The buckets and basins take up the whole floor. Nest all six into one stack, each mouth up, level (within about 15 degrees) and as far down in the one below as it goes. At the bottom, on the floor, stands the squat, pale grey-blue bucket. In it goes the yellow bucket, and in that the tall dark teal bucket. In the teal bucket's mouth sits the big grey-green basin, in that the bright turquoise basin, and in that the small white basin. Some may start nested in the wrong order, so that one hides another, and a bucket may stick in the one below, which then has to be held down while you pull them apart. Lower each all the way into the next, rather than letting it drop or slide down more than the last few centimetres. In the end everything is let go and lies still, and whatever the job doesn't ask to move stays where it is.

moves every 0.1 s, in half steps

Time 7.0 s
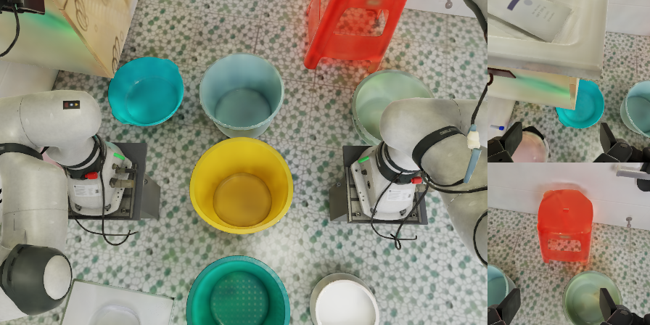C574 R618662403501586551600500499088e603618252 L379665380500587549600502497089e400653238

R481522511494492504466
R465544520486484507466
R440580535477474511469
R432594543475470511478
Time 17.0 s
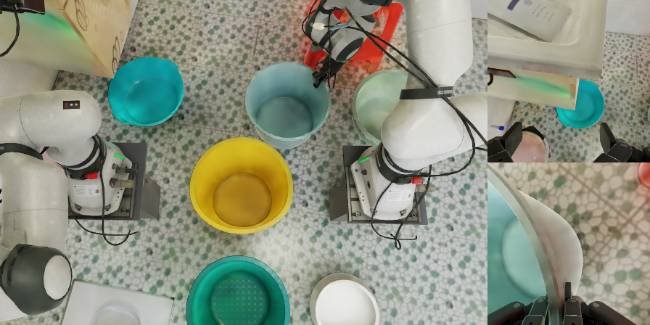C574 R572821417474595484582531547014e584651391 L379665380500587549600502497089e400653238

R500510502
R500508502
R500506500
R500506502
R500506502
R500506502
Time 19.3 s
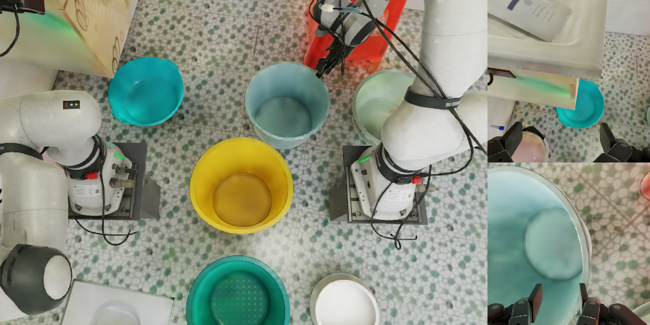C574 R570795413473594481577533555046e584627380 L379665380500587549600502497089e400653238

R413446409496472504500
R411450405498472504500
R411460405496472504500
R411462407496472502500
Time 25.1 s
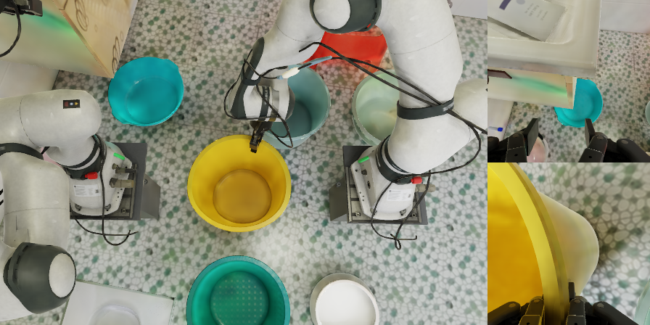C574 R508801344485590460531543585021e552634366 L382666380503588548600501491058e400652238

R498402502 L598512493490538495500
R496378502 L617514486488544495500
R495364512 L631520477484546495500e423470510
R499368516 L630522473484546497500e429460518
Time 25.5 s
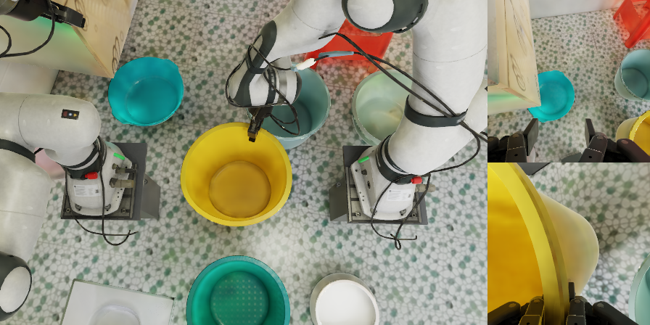C574 R506777347484590460530543585021e560614354 L407670376520591536591496460058e383648239

R503378524498494500490 L628526465486544499500
R505380528498490500490 L626528460488542499500
R508380536496484500490 L625536450488540499500
R512382545496480498490 L621540450488538499500
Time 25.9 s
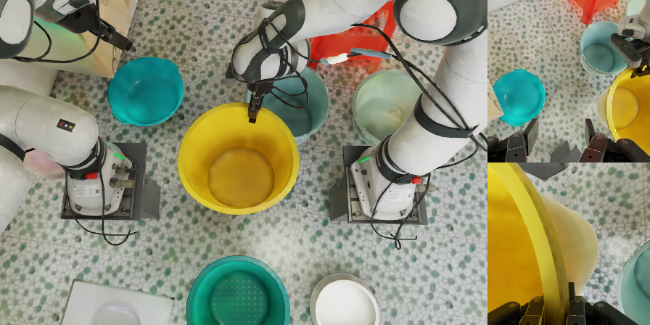C574 R506753354488590458523543587021e572600341 L433677366529594519575490434058e369639246

R517394563496474498490 L615544446488536501500
R518404575498468500490 L613546442490534501500
R521426591498462500490 L609550436490534501500
R523442603498460500490 L606552431490532501500
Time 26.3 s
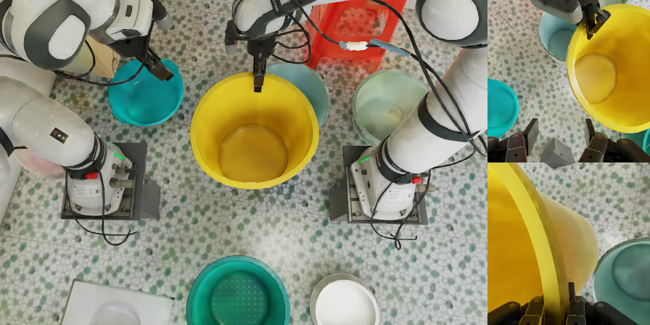C574 R510735372498591458501542591021e578597339 L455687353530595503555485418058e360626257

R526468612496460498490 L600558427490532503500e509420561
R524486615494462498490 L598558427492532504500e529418564
R526500617496464498490 L590562423492530504500
R526502617498466500490 L586564420492530504500
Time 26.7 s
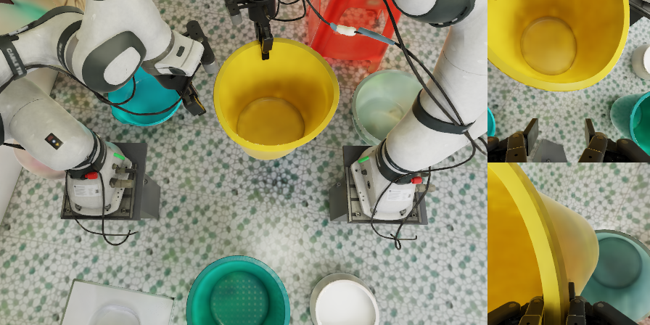C574 R515733397511590458478543587021e575604352 L474700336526596490535481408058e365610271

R530502614496470500490 L583568414492528506500
R532504612496472500490 L581570414492528506500
R530506608496476500490 L573572412494528506500
R531506604498480500490 L569574411494526504500
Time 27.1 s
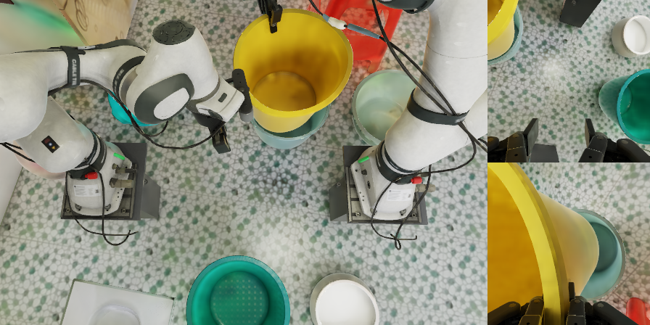C574 R522735421518590461462543582021e572614364 L489715317518596480515477404058e381596288

R522514569496486500490 L563576409494526504500
R516526543496490500490 L559580407494526506500
R505518510496496500490 L555582409494524506500
L551582410496524506500
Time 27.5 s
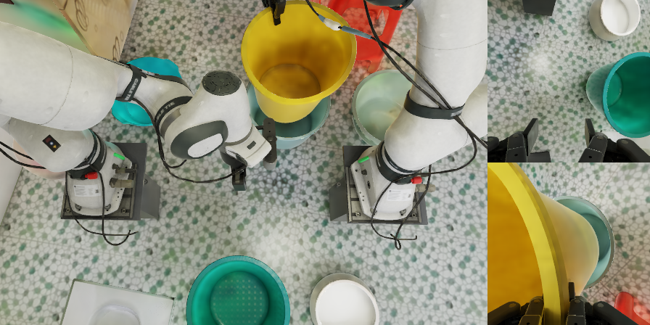C574 R524740430521590462458543580021e570621370 L499731297509596473497473404058e404591306

R500488496 L543584412496522506500
R502490492 L529552447498512504500
R502496492 L527554447498512504500
R502496496 L522566431500520506500
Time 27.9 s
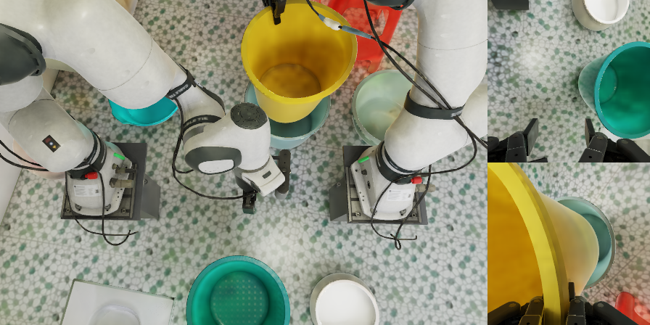C574 R524739429521590461458544579021e570620369 L504744283502595470486471405058e426598325

R502496498 L528596391498522508500
L531606411496520506500
L526596421500520506500
L516594419500516506500
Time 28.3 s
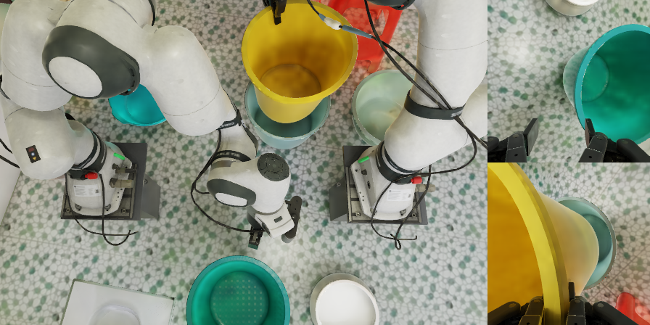C574 R524739429521590461458544579021e571620369 L508765262492594468473467410058e450615326

L512600425500514504500
L506584452500508502500
L506566470
L507528490
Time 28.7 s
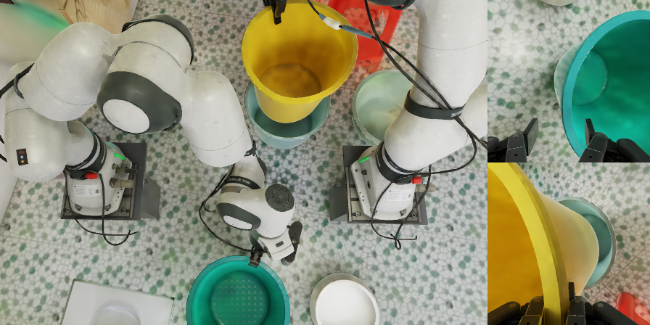C574 R524739429520590461458544579021e571620369 L508781252488594468468466411058e461628320

L506508498e506510504
L504496504e499500512
L502496504
hold
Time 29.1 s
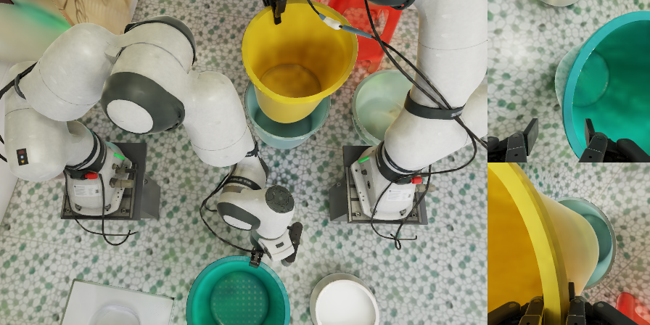C574 R525739429520590461458544579021e571620369 L508781252489594469468467411058e462630320

hold
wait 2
R498522496 L500516496500502500500
R498544492 L499532488
R500580494 L499558480
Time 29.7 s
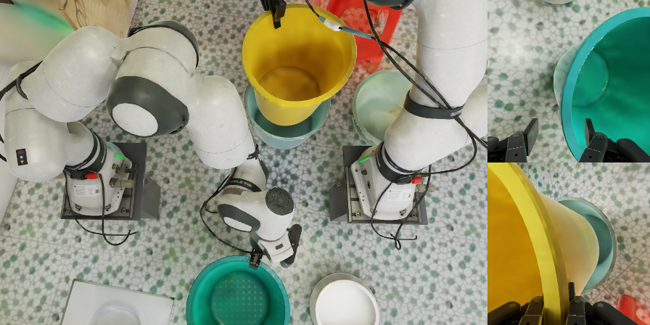C574 R524745428520590460457544579021e570622371 L508785251488594469468466411058e464633319

R500598502 L499570474
R500608506 L497576474
R500608506 L495576474
R500606504 L497560482
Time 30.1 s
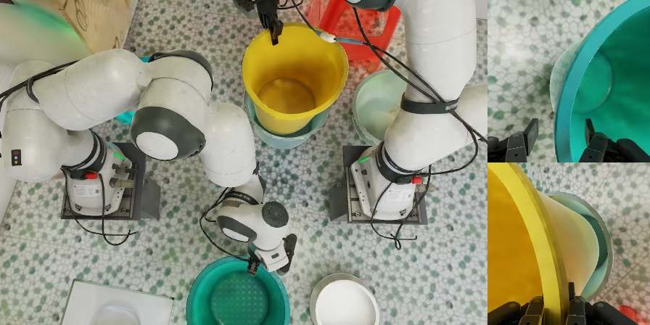C574 R524767427520590460458544579021e567633377 L506800245488594468468466411058e469644313

R500604504 L499544488
R500606504 L502524494
R500606506 L502516496
R500598506 L502510498
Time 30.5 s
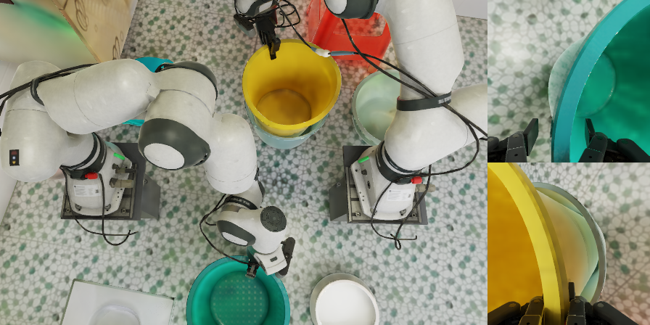C574 R525788427520590460458544579021e564647382 L506805244488594469468466411058e470649311

R500590506 L500504500
R500560504
R500540504
R500520502
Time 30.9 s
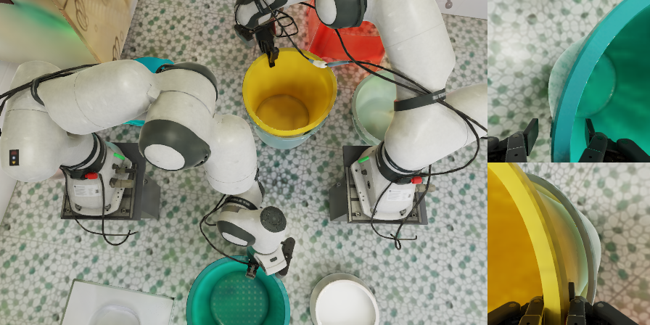C574 R525800428520590460458544579021e563657384 L506805244488594469468466411058e470650311

R500520502
R500514500
R500508502
hold
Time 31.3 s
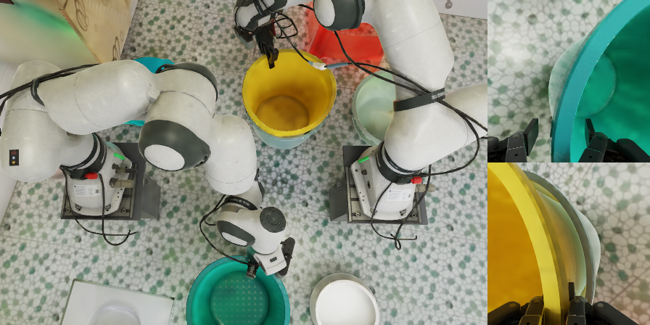C574 R524802428520590460458544579021e562659384 L506805244488594469468467411058e470650311

hold
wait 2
R500502500502498498528 L502500500498502500460
R502502500502498498528 L502500500498502500460
R502502500500500498528 L500500500498500500460
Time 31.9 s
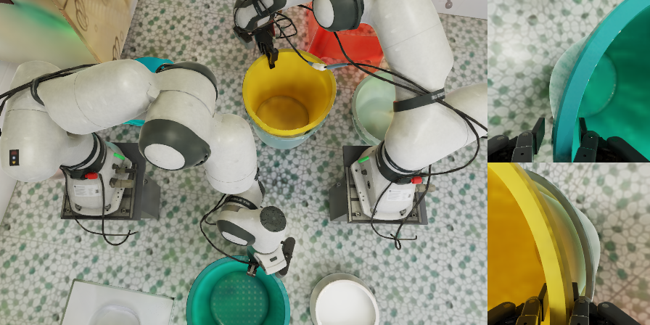C574 R525802428521590461458544579033e562658384 L506805244489594469467467412039e470650311

R500502500500500500521 L498500498500500502460
R493476514500500502512 L498500498500500500467
R487452521 L502502500500500500477
R480414533 L502502502500500500480
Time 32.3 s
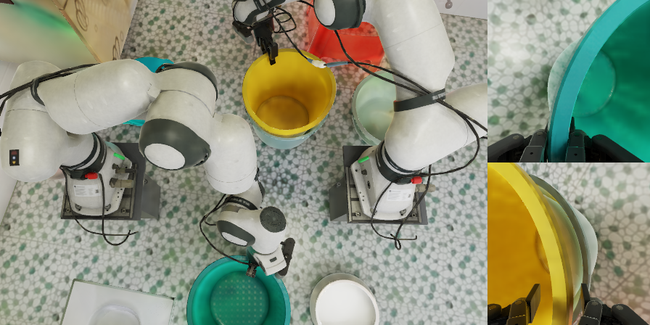C574 R523795431521590462457544579050e562656383 L506805243488594468467466412020e470650311

R476396539 L502502502500500500480
R492408532500506500500 L502492502500500500480
R511426521500512500500 L502482502
R554452499500524500500 L502454508
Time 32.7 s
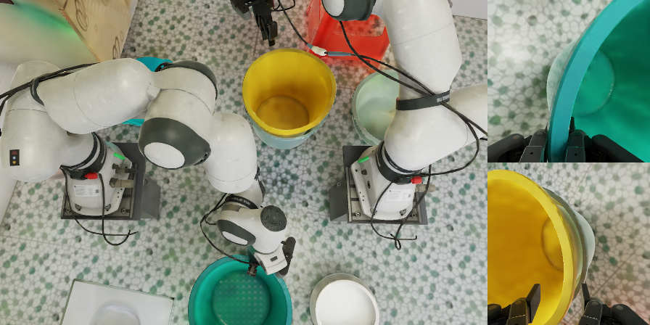C574 R523777438518590460463544582050e566647382 L507804244489594469467467412020e470648312

R581460484500534500500 L499432514
R612474466500544502500 L498410548
R622482456502550502500 L498404578
R629496451502552502500 L499402598
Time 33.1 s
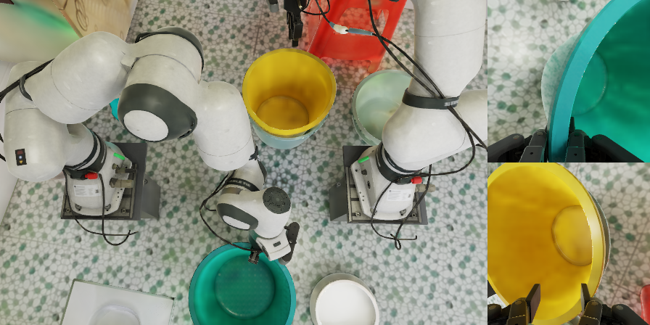C574 R546772432504590456492544589050e579630380 L508788257489594469468467411020e464634321

R627500450504552502500 L499406600
R625506450502550500500 L499410592
R625508450502550500500 L499412592
R623512450502550500500 L501410594498498502490
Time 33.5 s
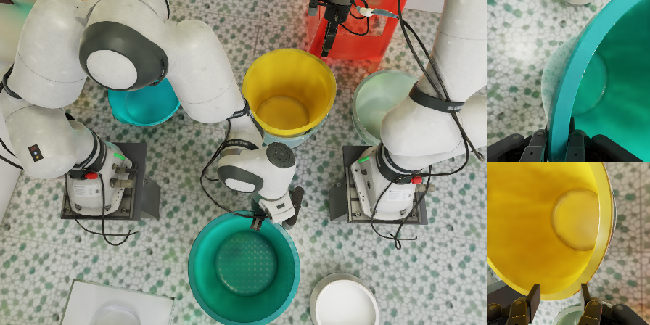C574 R573773422488590459527543586050e593620376 L509770278489594469468467411020e452619335

R623514450504548500500 L501410594498496502490
R623516448502548500500 L501412592498494500490
R621518450502548502500 L501412592498492500490
R623522452502548502500 L499412594498492500490
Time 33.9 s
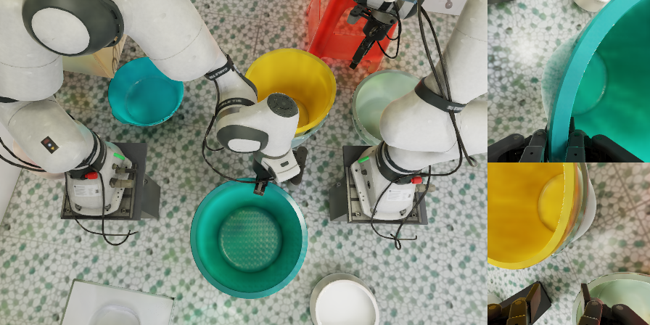C574 R599777412474591467556542571050e606615373 L511753299491594468473467410020e437607341

R625524452504548500500 L499412594498490502490
R621524452502548500500 L501416594500488502490
R619526452502548500500 L503418594498486502490
R621530454502548500500 L505422598498482500490
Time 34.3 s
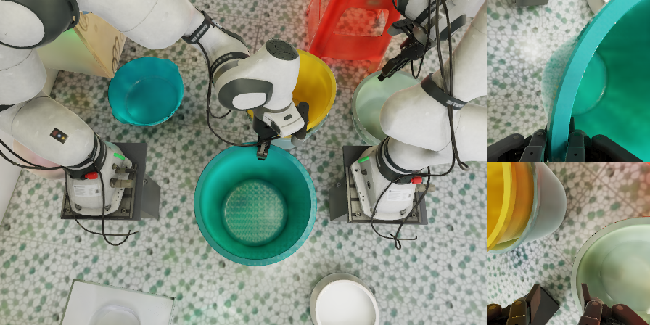C574 R626782402464591479579541546050e621616371 L512737321494594467483467407020e424599339

R621536454502546500500 L505424602498480500490
R619538454502546500500 L503430604498478500490
R620540458502548500500 L503434602498476502490
R620542456502548500500 L504442610498474502490
